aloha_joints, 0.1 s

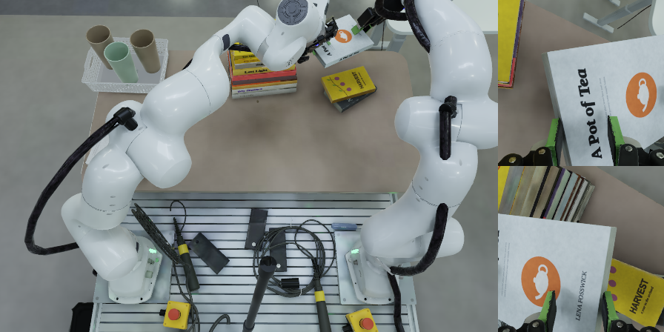R joints 2 21 -8 -78 34 91 -41, 651 -335 264, -3 53 -85, 52 -72 -47, 46. L joints -50 30 3 -73 4 136 -72, 581 -202 272, 44 -35 -82, 28 -82 50, 46. Camera -215 16 1171, 40 0 -92, 0 -100 0
[-0.866, 0.518, 0.053, -1.268, 0.077, 2.379, -1.263, 0.52, 0.032, 0.359, -0.148, -1.357, 0.587, 1.584, -0.709, 0.53]

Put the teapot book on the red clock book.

[-0.799, 0.461, 0.013, -1.324, 0.009, 2.406, -1.143, 0.53, 0.066, 0.336, -0.129, -1.357, 0.615, 1.589, -0.614, 0.53]
